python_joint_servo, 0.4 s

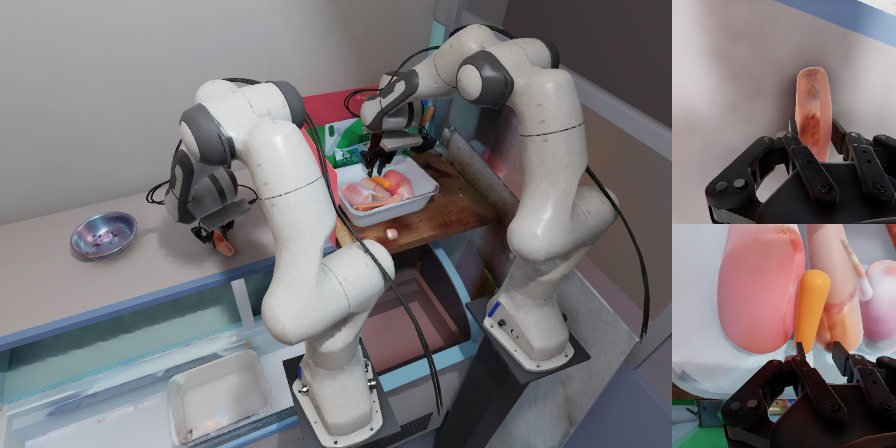R joints 11 32 -1 -109 12 140 -10, 619 -119 532, -2 14 -99, -16 98 14, 36. L joints 17 34 1 -120 -4 154 -1, 546 433 460, 0 -1 -100, -36 93 -1, 39. Camera -427 391 1422, 67 -24 -70, -33 -94 0
right.servo_j([0.184, 0.556, -0.013, -1.897, 0.213, 2.451, -0.180])
right.gripper.move(0.036)
left.servo_j([0.299, 0.594, 0.023, -2.093, -0.068, 2.689, -0.021])
left.gripper.move(0.039)

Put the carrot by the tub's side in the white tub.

right.servo_j([0.189, 0.470, -0.028, -1.904, 0.199, 2.368, -0.165])
left.servo_j([0.294, 0.491, 0.029, -2.118, -0.060, 2.613, -0.029])
left.gripper.move(0.000)
